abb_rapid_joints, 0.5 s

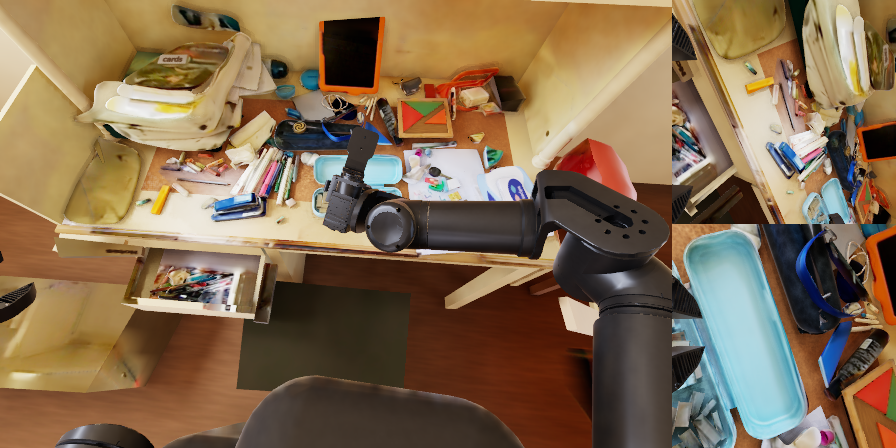R joints 92 -161 -73 -100 -137 -18 -71, 538 13 61, 61 -3 -80, -20 -97 -12, 22. L joints 26 34 73 -122 4 50 -97, 262 539 201, 69 -43 -59, -50 -86 4, 94. Camera 148 19 714, 41 3 -91, 7 -100 0
T_ROB_R: MoveAbsJ [92.2,-160.8,-72.7,-99.8,-136.9,-17.9,-70.7], vmax, fine, tool0;
T_ROB_R: g_MoveTo 22.1;
T_ROB_L: MoveAbsJ [26.1,34.3,73.3,-122.1,4.4,50.2,-97.2], vmax, fine, tool0;
T_ROB_L: g_MoveTo 94.4;

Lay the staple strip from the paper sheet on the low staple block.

T_ROB_R: MoveAbsJ [93.6,-159.6,-71.0,-102.7,-133.3,-22.8,-71.7], vmax, fine, tool0;
T_ROB_R: g_MoveTo 22.5;
